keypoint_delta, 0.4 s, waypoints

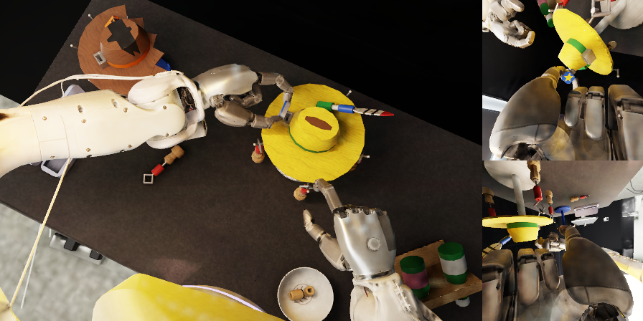R 129 744 92, -47 68 57, -33 47 -82, 38, tips -45 -70 196, -43 -119 200, -22 -78 100, -2 -81 93, 16 -87 81. L 72 723 255, 80 49 -34, 36 6 93, 28, tips -44 77 190, -42 118 196, -20 79 100, 0 81 94, 18 85 83. Camera 955, 0 98 22, 100 0 0

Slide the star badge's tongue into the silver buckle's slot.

R500500500499502496502498504t500500500i500500500m500500500r500500500 L512522504492492473512495525
